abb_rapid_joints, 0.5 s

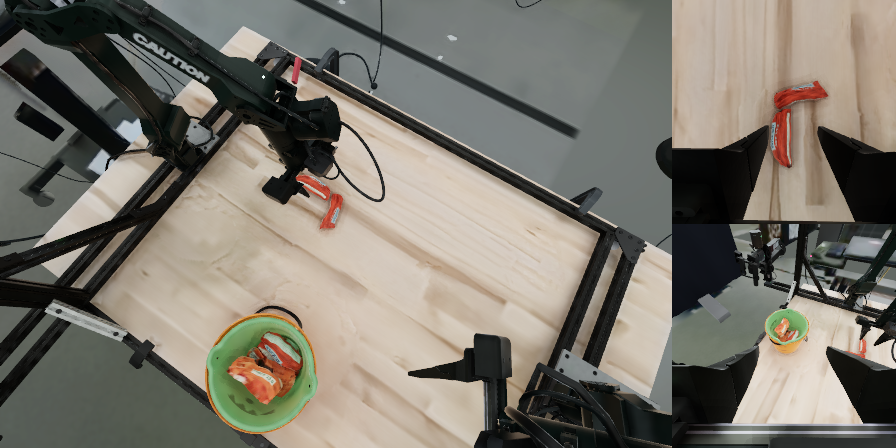R joints 28 68 73 -43 1 0, -154 -148 327, -36 72 -60, 89 45 -1, 79. L joints 23 85 45 -29 8 22, 93 163 66, -1 -38 -93, -100 2 0, 52. Camera -119 -28 703, 24 16 -96, 54 -84 0
T_ROB_R: MoveAbsJ [28.2,67.6,73.1,-42.9,1.2,0.1], vmax, fine, tool0;
T_ROB_R: g_MoveTo 78.8;
T_ROB_L: MoveAbsJ [22.8,85.5,44.8,-28.7,7.8,21.6], vmax, fine, tool0;
T_ROB_L: g_MoveTo 52.4;

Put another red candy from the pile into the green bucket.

T_ROB_R: g_MoveTo 79.8;
T_ROB_L: MoveAbsJ [25.2,86.3,43.8,-27.3,8.1,23.9], vmax, fine, tool0;
T_ROB_L: g_MoveTo 53.4;
